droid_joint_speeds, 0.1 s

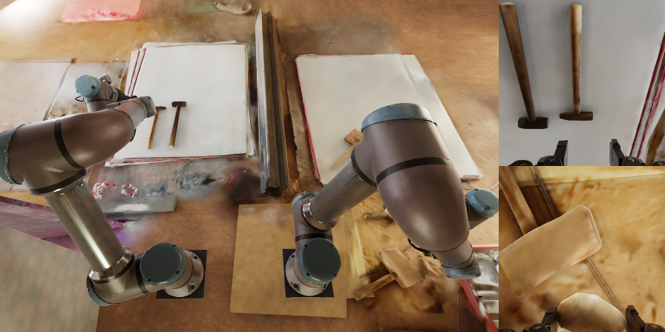R joints -1 -78 129 -141 -98 4, 85 -656 106, -15 1 -99, 99 -8 -15, 66. L joints 106 -58 95 -160 -98 14, 712 516 219, 56 0 -83, 0 100 0, 42. Camera -133 -41 1069, 51 2 -86, -1 -100 -2

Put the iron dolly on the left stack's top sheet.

[0.02, -0.02, 0.02, 0.01, 0.00, 0.00, 0.70, 0.00, 0.00, 0.00, 0.00, 0.00, 0.00, 0.52]
